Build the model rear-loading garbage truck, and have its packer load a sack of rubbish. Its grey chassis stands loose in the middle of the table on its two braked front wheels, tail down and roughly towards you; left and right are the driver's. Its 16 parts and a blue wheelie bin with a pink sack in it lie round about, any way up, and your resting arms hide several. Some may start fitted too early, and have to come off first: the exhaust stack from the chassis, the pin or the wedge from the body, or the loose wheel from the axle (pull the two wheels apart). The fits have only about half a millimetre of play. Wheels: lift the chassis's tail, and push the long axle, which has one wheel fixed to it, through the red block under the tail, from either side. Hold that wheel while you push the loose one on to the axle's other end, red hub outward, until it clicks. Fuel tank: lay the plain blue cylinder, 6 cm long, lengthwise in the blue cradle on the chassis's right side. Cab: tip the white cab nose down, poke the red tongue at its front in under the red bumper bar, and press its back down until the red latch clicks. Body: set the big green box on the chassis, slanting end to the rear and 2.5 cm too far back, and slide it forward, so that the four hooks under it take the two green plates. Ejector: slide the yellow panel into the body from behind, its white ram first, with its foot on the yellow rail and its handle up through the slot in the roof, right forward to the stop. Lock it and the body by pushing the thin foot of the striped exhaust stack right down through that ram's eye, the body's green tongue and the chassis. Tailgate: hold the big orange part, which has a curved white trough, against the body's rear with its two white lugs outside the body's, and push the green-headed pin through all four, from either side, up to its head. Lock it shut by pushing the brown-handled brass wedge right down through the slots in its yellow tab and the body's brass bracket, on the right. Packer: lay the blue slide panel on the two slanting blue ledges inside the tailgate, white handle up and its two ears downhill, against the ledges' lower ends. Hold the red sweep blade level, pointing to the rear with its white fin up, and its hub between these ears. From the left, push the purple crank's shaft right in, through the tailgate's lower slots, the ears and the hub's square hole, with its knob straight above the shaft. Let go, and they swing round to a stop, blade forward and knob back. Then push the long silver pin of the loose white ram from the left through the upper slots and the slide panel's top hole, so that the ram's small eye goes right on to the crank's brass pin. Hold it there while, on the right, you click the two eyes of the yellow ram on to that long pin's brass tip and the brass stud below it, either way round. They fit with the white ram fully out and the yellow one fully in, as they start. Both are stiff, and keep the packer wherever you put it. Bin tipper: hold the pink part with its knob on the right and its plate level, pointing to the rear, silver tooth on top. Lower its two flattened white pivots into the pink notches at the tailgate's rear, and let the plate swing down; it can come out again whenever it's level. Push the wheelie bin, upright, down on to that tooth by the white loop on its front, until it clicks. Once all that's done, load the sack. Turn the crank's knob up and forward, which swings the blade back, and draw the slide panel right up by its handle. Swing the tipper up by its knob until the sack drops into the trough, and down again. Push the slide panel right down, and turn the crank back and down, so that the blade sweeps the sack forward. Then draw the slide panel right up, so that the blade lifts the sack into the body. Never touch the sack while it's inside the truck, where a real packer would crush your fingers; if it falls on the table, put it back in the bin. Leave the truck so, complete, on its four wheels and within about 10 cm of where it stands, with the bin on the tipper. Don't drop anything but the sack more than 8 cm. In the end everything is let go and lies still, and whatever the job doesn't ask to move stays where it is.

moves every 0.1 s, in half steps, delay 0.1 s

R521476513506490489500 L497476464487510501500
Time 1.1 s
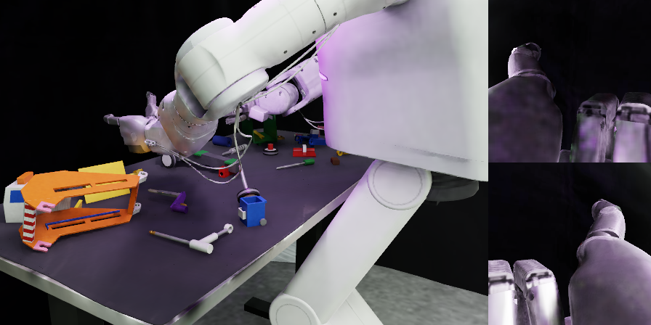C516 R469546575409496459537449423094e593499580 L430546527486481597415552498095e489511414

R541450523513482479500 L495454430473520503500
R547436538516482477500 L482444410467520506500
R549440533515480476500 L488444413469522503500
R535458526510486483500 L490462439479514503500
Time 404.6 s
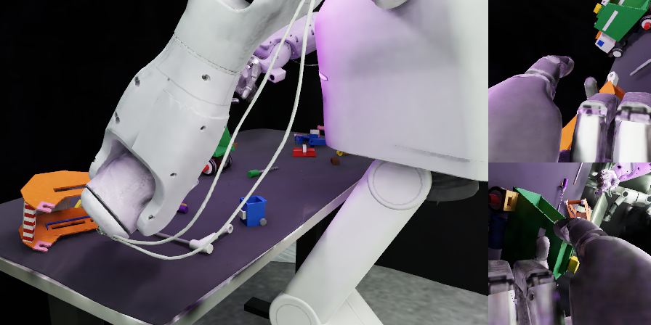C516 R494543562503554416576444467014e589479584 L455553429519472594467589533024e506481369

L477514493497496497500
L476512495498496496500
L478514494498496496500
L477514493
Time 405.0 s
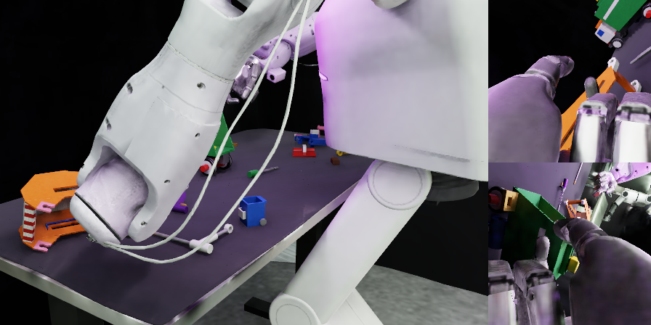C516 R494543562503554416576444467014e589479584 L450556427516474595468590530024e504484370

L477514493499496498500
L483510497
L483510497497498497500
L477512497
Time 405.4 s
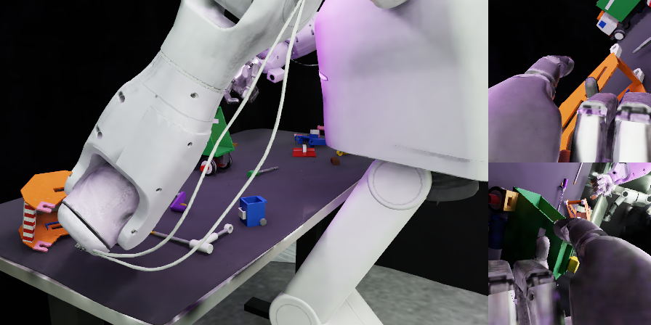C516 R494543562503554416576444467014e589479584 L446558426513475596469591528024e503487372

L475512498499496498500
L478514499498496496500
L477514497
L475512498499496498500
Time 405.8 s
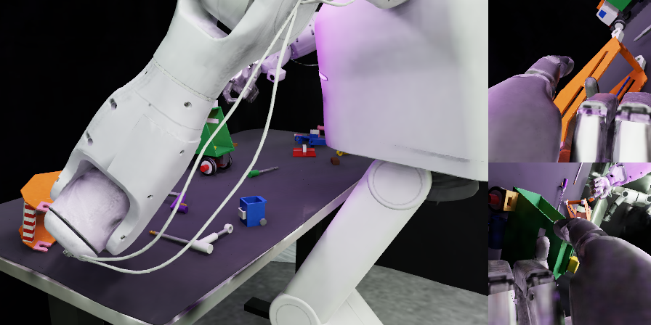C516 R494543562503554416576444467014e589479584 L440561425511477597470592526024e501490374

L478512499
L482510499499498498500
L485510500
L484510498499498498500
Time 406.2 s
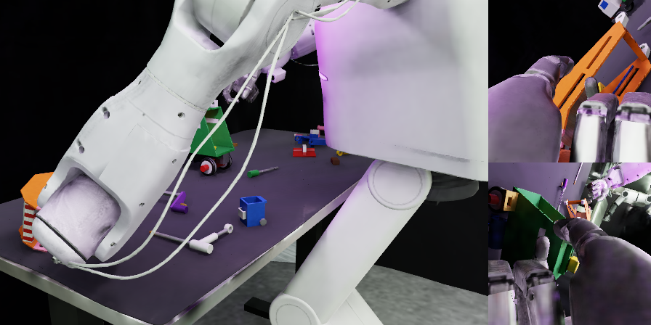C516 R494543562503554416576444467014e589479584 L436563425508477597471592525024e500493377

L485508500
L487506499497498499500
L487506501
L487506499
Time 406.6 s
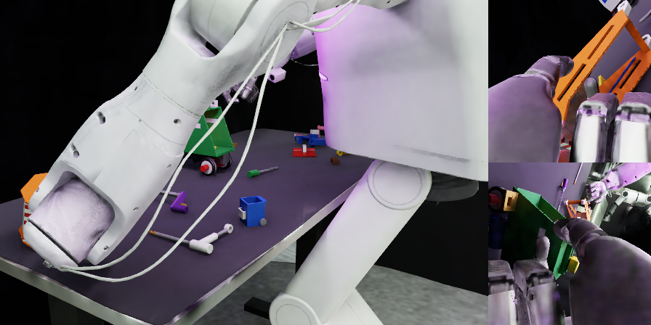C516 R494543562503554416576444467014e589479584 L433565424507478597471593523024e499495379

L489506500499498498500
L491506500
L491504500
L494504501
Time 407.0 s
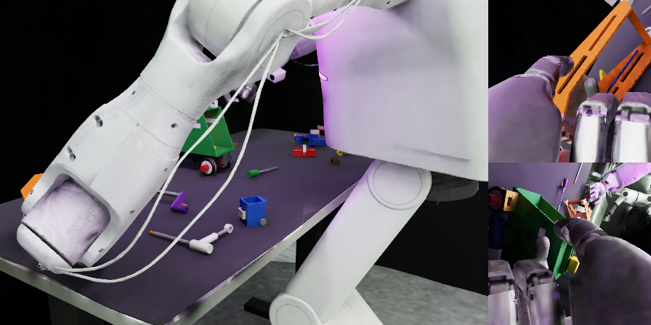C516 R494543562503554416576444467014e589479584 L431566424506479598472593522024e498497381

L494504501
L494504501499498498500
L494504501
L493504499
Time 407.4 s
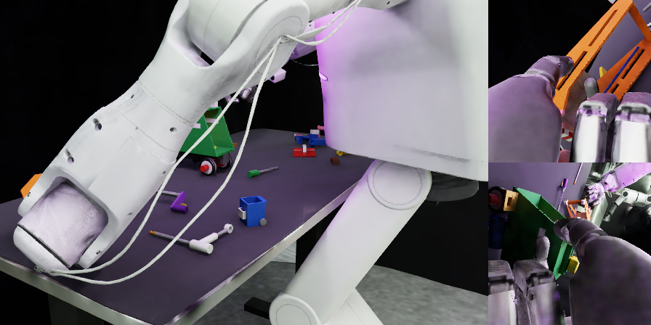C516 R494543562503554416576444467014e589479584 L430567424505479598472594521024e497499382

L493502499
L494502501
L494504501
L494504501
